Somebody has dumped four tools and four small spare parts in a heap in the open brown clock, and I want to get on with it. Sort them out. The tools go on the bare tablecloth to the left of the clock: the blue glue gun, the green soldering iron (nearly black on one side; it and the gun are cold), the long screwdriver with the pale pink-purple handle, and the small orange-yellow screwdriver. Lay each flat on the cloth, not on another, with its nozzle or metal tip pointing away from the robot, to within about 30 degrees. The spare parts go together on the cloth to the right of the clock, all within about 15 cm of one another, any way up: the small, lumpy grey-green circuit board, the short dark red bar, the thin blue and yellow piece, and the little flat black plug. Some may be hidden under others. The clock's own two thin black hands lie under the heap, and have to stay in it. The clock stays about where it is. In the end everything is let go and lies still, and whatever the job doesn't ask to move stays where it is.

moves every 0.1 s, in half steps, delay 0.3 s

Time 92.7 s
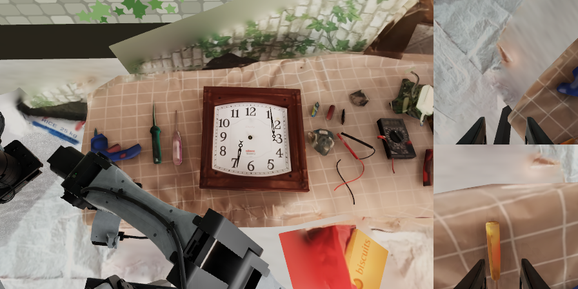C567 R443666286489599502401489508027 L402636290475596511564508576031

R523478489495500491500
R522506487494500489500
R517512492495500491500
R511508494497500494500
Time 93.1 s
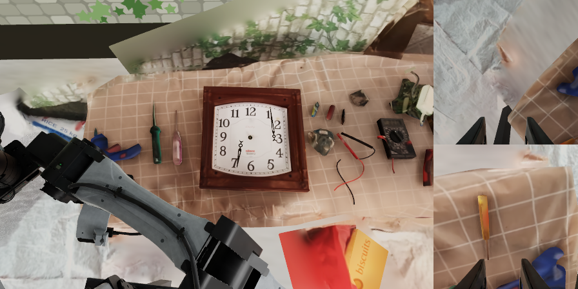C567 R442654287487599503401487508027 L402636290475596511564508576031

R508504497
R506502499
R504502499
hold
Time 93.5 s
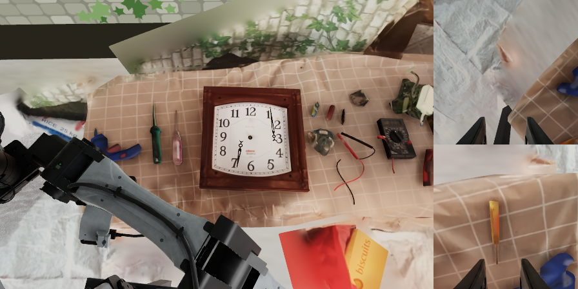C567 R444656286490600501401490508027 L402636290475596511564508576031

hold
hold
hold
hold
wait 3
